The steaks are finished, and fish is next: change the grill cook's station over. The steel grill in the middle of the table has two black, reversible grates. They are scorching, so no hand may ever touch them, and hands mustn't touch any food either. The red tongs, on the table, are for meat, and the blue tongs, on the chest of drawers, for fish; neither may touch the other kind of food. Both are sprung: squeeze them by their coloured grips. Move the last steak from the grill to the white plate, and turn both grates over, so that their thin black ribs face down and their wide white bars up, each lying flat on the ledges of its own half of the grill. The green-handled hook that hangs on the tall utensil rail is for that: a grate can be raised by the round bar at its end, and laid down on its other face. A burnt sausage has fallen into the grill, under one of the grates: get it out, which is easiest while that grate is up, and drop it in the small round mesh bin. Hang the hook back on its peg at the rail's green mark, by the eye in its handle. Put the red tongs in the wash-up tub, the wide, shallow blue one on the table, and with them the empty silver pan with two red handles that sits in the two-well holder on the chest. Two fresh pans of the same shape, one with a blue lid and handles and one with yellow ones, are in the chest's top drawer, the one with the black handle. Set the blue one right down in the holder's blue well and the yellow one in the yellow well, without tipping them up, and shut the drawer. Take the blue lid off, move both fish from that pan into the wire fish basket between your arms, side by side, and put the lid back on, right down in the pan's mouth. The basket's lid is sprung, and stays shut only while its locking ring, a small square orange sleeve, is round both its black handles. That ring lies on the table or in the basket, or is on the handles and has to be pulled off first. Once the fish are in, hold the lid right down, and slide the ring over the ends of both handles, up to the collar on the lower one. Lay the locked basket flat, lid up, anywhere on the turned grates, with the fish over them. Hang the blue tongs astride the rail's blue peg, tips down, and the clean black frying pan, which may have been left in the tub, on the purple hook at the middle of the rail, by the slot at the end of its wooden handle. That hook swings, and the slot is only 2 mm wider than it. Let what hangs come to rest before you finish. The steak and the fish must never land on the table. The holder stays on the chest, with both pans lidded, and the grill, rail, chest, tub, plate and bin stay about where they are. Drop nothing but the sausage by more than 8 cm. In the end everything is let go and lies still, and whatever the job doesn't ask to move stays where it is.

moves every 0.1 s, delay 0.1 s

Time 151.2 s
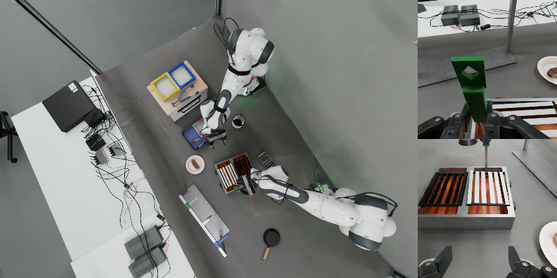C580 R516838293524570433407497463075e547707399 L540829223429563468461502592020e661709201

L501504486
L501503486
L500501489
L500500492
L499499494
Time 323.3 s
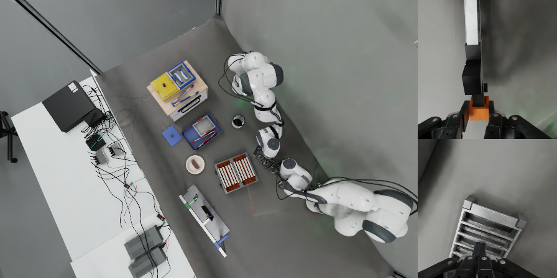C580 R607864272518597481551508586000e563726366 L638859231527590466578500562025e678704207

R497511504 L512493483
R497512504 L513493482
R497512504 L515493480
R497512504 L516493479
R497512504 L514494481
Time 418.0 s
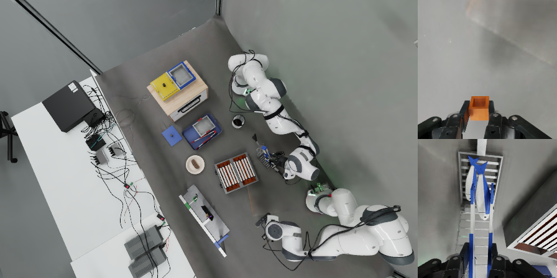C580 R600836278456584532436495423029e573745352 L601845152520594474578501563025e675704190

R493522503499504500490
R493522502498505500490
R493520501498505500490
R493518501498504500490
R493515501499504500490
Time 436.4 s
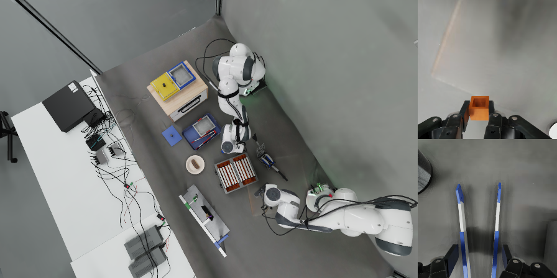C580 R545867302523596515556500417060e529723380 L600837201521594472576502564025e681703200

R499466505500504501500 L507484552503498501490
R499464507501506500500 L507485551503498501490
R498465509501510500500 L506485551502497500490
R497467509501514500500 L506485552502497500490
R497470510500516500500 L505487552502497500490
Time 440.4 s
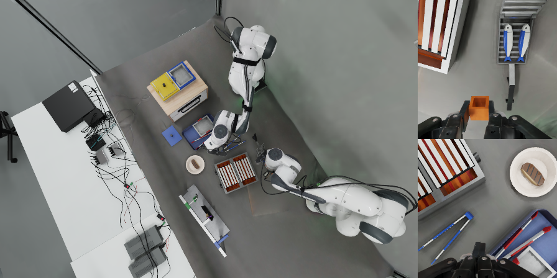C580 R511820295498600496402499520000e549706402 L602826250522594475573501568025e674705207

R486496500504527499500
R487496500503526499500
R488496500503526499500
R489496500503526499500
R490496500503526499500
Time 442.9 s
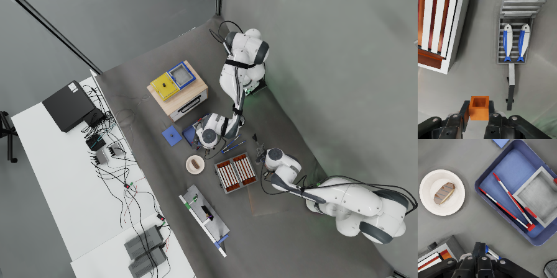C580 R498817293501600502514498599000e542709397 L602826250522594475574501568025e674705207

R500498502
R500498502
R500498502
R500498502
R500498502
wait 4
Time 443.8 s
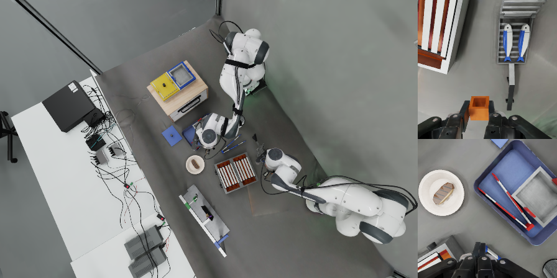C580 R498816293501600502515498599000e542709397 L602826250522594475574501568025e674705207

hold
L491498512501500502490
L482496524503500503490
L474495535504500504490
L476499531503500503490
L474503534503499502490
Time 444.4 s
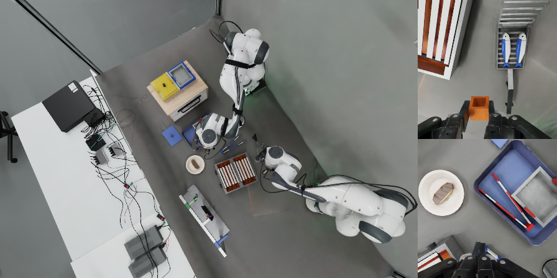C580 R498816294501600502515497599000e542709397 L598823256519596478575501566025e672705208

L471505537503498502490
L467505542503498503490
L472505534502498503490
L470505535502498504490
L468504535501498505490
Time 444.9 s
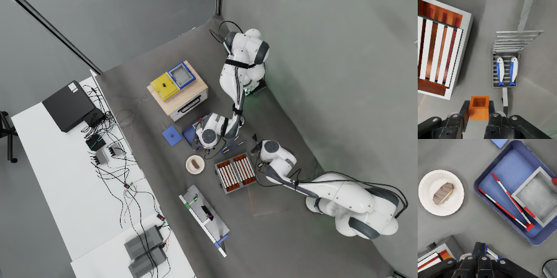C580 R498816294501600502514497599000e542709397 L591822267518597484575498567025e665708210

L463502539502499506490
L469503532501499505490
L467504533501499505490
L465504535501498505490
L462503539501498506490
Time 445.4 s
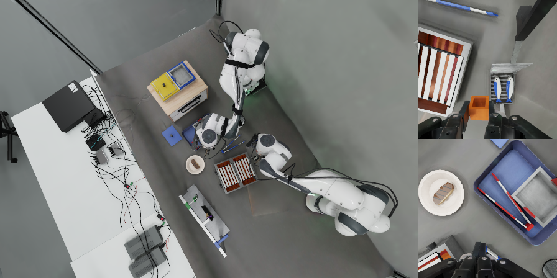C580 R498816294501600502514497599000e542709397 L582821279514598488575498567025e657712213

L469504532501498505490
L468504533501499504490
L467503534501499504490
L463502538501498505490
L469502530500498504490
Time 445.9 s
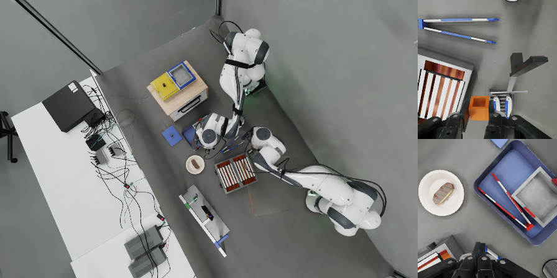C580 R498816294501600502514497599000e542709397 L573819291510599492575498566025e650717217

L468503532501498504490
L466503533501498505490
L462501537502497505490
L469502529501497504490
L475504532501497504490
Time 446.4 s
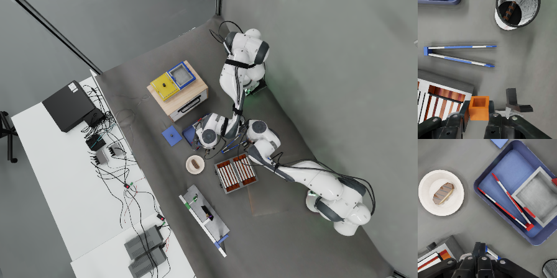C580 R498816294501600502514497599000e542709397 L564818303506600496575498566025e644724222

L479505535500497504490
L493507535500497504490
L506508534499497504490
L515507524498497503490
L518504515498497503490
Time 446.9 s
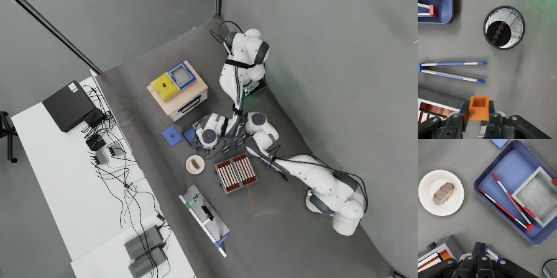C580 R498816294501600502514497599000e542709397 L566819315505600498575497566025e641728227

L517496499498497503490
L517491484498497503490
L519484470499498503490
L523478462499497503490
L527476459500497503490
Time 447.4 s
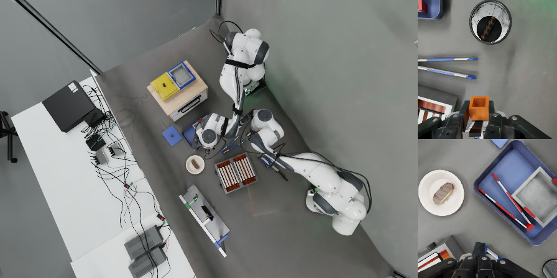C580 R498816294501600502514497599000e542709397 L573816313505600496575499566025e646724226

L530477459501498503490
L533481459501498503490
L534485458
L534490457
L534493456
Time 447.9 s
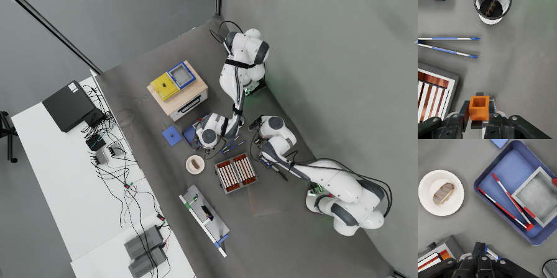C580 R498816294501600502514497599000e542709397 L584808301505600497574499568025e659713217

L534496456
L534497456
L534500455499500502490
L535503454
L525504464
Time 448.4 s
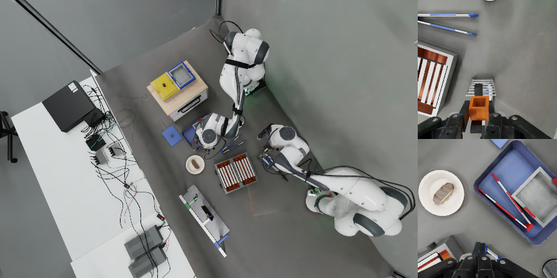C580 R498816294501600502514498599000e542709397 L596805288506600496574498567025e674705210

L525508465498500502490
L525510463497500501490
L522511467
L525513464497499499490
L527514461496499499490
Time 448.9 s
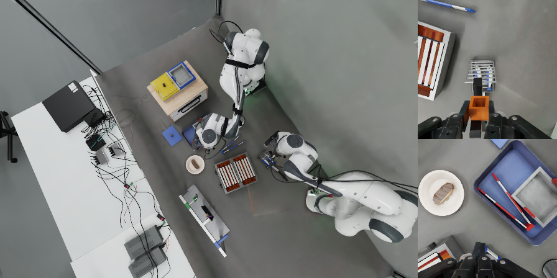C580 R498816294501600502514497599000e542709397 L605808277508599493574499567025e686703207

L525514463496499499490
L527516461495500498490
L529518459494500497490
L529519460494500497490
L529522459494499497490
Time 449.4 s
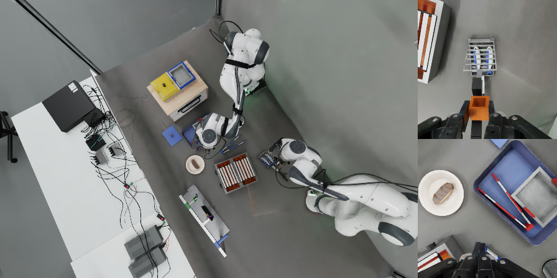C580 R498816294501600503514497599000e542709397 L615814266513598487574499567025e693702205

L529524459494499497490
L527523462494500497490
L526527463494500497490
L525530465494500497490
L521529469495500498490
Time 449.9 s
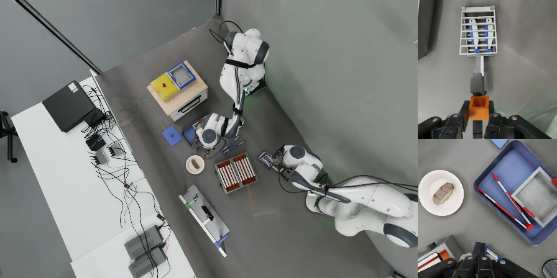C580 R498816294501600503514497599000e542709397 L625823255519596480574499567025e696702204

L519532470496500499490
L518535471497500500490
L514532475497501501490
L513535476
L512537478
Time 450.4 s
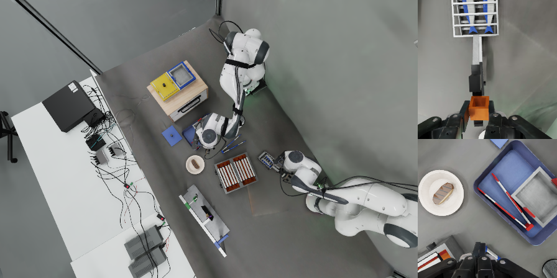C580 R498816294501600503514497599000e542709397 L632834247524594476573499568025e696702204

L508530483
L507531485
L505530487
L504528490
L503529491
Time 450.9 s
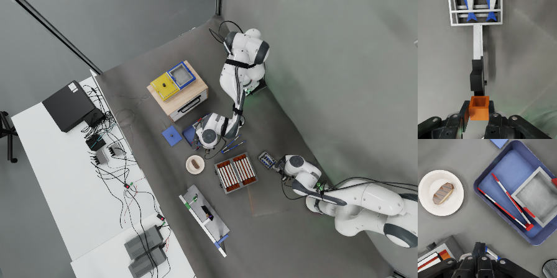C580 R498816294501600503514497599000e542709397 L636842242523595476573499568025e696702204

L502527492
L501525493
L500522493
L498520493
L497519493497501502490
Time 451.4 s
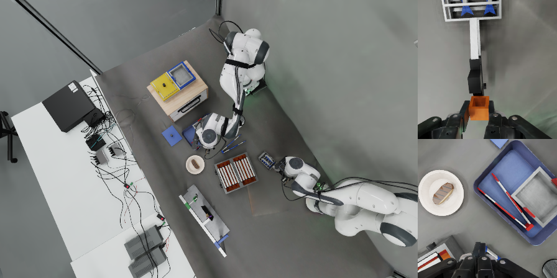C580 R498816294501600503514497599000e542709397 L638848241523595477573498568025e693702205

L497519493497501502490
L497519494497501502490
L497518494498500502490
L497516495498500502490
L496513495498500503490
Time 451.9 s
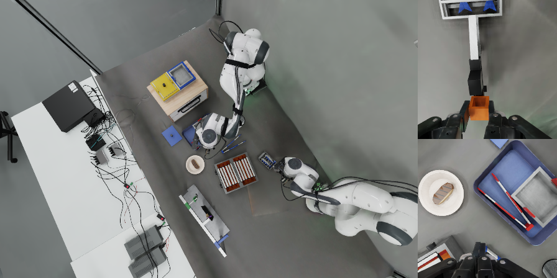C580 R498816294501600503514497599000e542709397 L638851240524594477573497568025e690702206

L496511496497501503490
L496510496497501503490
L496509496497501503490
L496509496498500503490
L496509496498500503490
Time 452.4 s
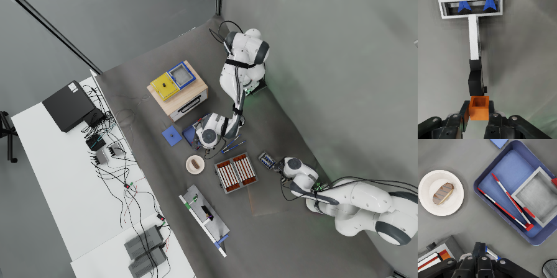C580 R498816294501600503514497599000e542709397 L638852240524594477574498568025e689703206

L496509496498500503490
L496509496498500503490
L496509496498500503490
L497508497498500502490
L499506498
L499504499
L499502500
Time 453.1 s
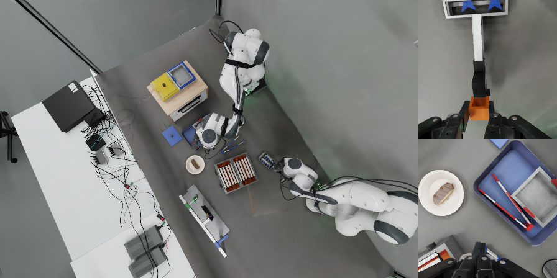C580 R498816294501600503514497599000e542709397 L638854239522594475574500568025e688703206

hold
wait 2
R514505496500502499500
R527510492499504497500
R541514489498505496500
R536512489498505496500
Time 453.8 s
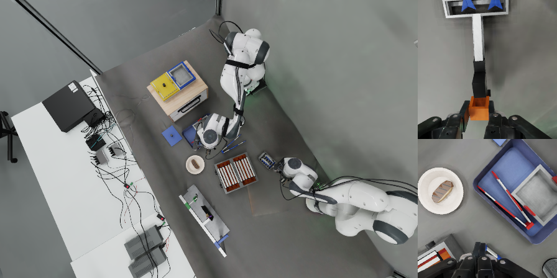C580 R502818293501600502515497599000e543709397 L638854239522594475574501568025e687703207

R540512489497506495500
R543511488497508495500
R548513487497509494500
R539509490497508495500
R541510489497508495500
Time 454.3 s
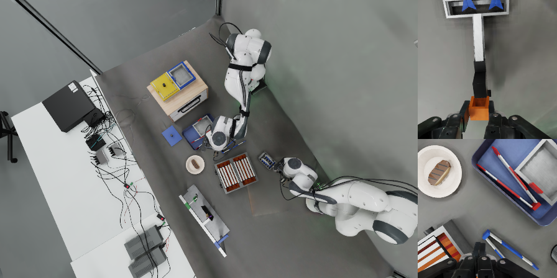C580 R515823289504600500519499598000e544709396 L638854239522594475574501568025e687703207

R542510489497508494500
R548512487497509494500
R539509490498507494500
R541510489498508494500
R543511487497508493500
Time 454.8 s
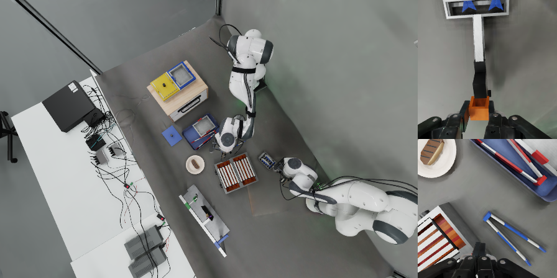C580 R528827287506600497524501597000e546709395 L637854239522594475574501568025e687703207

R548514485497509493500
R539512487498507494500
R542513486498508493500
R544514484498508493500
R549517482497509492500
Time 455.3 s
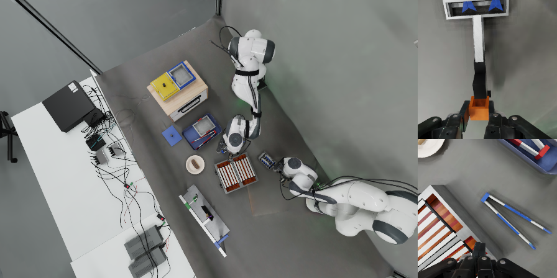C580 R540830284509599494530503595000e548709394 L637854239522594475574501568025e687703207

R541515485498507493500
R543515485498508492500
R544515485498508492500
R549517483498509492500
R541514486499507493500
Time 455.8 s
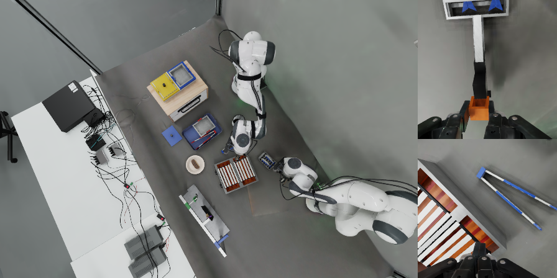C580 R554835280512599490535506593000e549710391 L637854239522594475574501568025e687703207

R543515485499508492500
R544515484499508492500
R549517483498509492500
R540514486499507493500
R542515486499507493500
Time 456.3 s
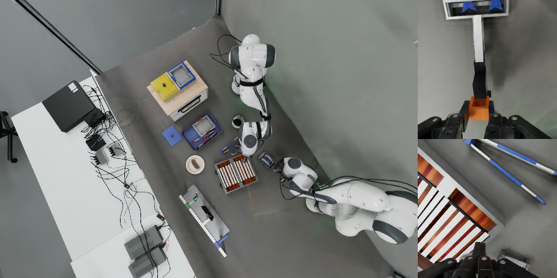C580 R568839277516598486541506591000e549712387 L637854239522594475574501568025e687703207

R542516485499508494500
R547518483499508493500
R537515486499507495500
R537518487500506495500
R537519486500506496500
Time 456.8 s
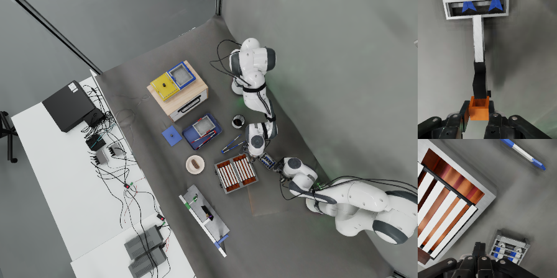C580 R582843275520596483546506588000e551715382 L637854239522594475574501568025e687703207

R534519486500506497500
R537522488500505497500
R539524490500504497500
R540527491501503498500
R541528492501503498500
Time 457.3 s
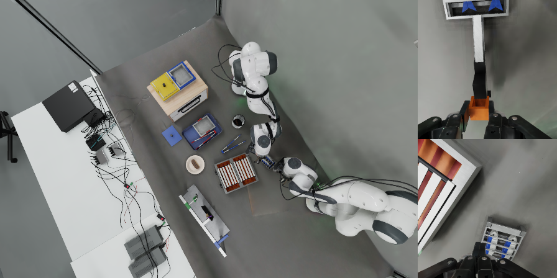C580 R594849275521596481549506587000e554717377 L637854239522594475574501568025e687703207

R540529492501503498500
R537528492501502498500
R527522491
R518521490
R512520488501503499500
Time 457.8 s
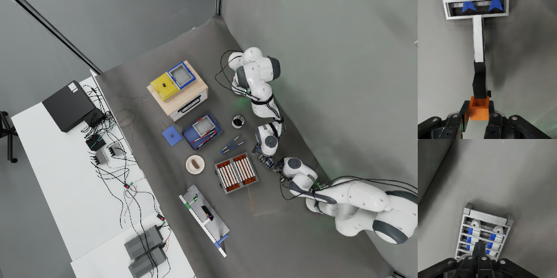C580 R605857276522596482548505587000e558721371 L637854239522594475574501568025e687703207

R508521488500503499500
R507522488500503499500
R506521491501503499500
R505520493501503499500
R504517494501503499500
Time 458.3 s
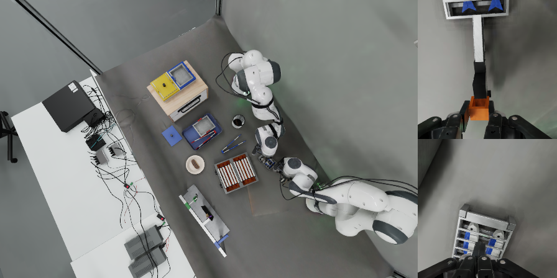C580 R606862275522596482549506587000e559724368 L637854239522594475574501568025e687703207

R503516494501503499500
R503516495501503499500
R503516496501503499500
R504514496
R504514497
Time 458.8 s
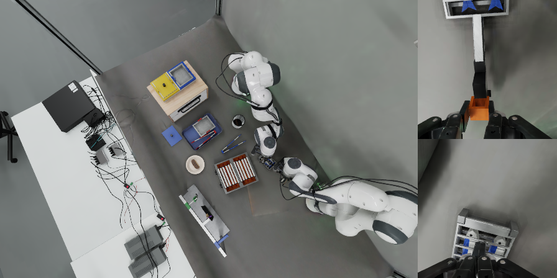C580 R605864275522596481549506587000e559725367 L637854239522594475574501568025e687703207

R504513497
R504513498
R504513498
R504513498
R504513498
R504513498
R504513498
R503512498
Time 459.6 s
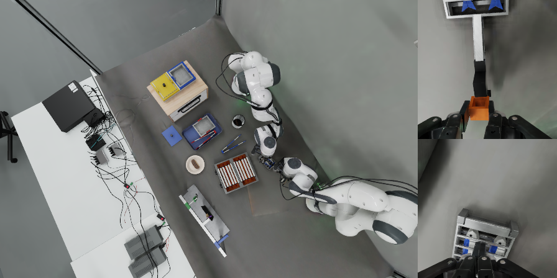C580 R605864275521596481550506586000e559725367 L637854239522594475574501568025e687703207

R503512498
R503512498 L506499495500498500490
R503512498 L512498490500495500490
R503512498 L520498483500495500490
R503512498 L526498478501496501490
R503512498 L521496480501498502490
R503513498 L521495480502499503490
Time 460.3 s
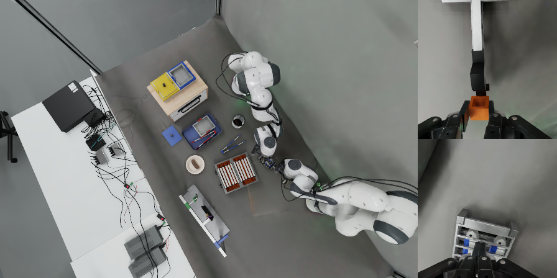C580 R605864274522596480550507586000e559725367 L641855236524593474571501571025e689703206

R503513499 L523496479
R503512499 L521497481503500502490
R503512500 L516501485503501501490
R503512500 L511505490503501501490
R503512500 L506507495504501502490
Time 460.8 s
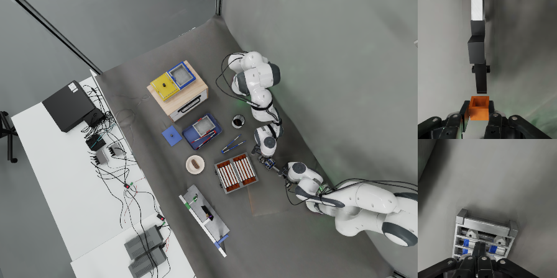C580 R605864274522596480550507586000e559725366 L647855230525593472570502571025e695702205

R503512500 L503508499504501502490
R503512500 L502509500504501502490
R503512500 L502511501504501501490
R503512500 L502511501504501501490
R503512500 L503510501503501500490
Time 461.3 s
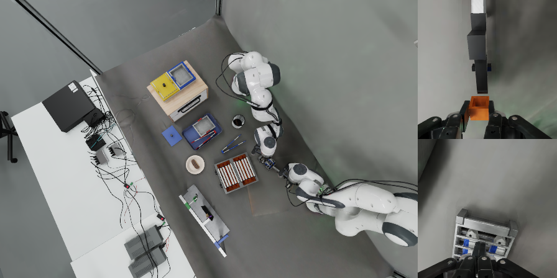C580 R605864274522596480550507586000e559725366 L647857230523594474570503571025e695702205

R503512500 L502508501
R503512500 L502506501
R503512500 L501505501
R503512500 L500504501
R503512500 L500504501
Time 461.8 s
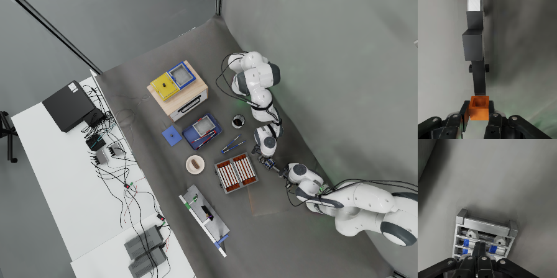C580 R605864274522596480550507586000e559725366 L648858230524594474570502571025e694702205

R503512500 L500504501
R503512500 L500504501
R503512500 L500504501
R503512500 L501504500
R503512500 L501503499
R503512500 L501502499
R503512500
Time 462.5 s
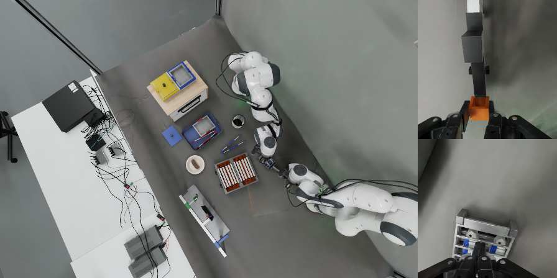C580 R605864274522596480550507586000e559725366 L648859230523594475571502571025e693702205

R503512500
R503512500
R503512500
R503512500 L500499502
R503512500 L500499503
R503512500 L500499504501498500490
